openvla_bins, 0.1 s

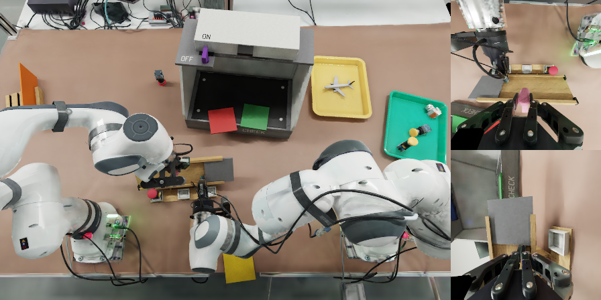R -88 116 979, -8 -67 74, 5 74 67, 1. L -178 65 867, 3 34 94, -100 9 0, 26. Camera 1042, -1 -35 -94

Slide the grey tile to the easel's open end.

128 128 128 128 128 128 5 128 128 128 128 128 128 1
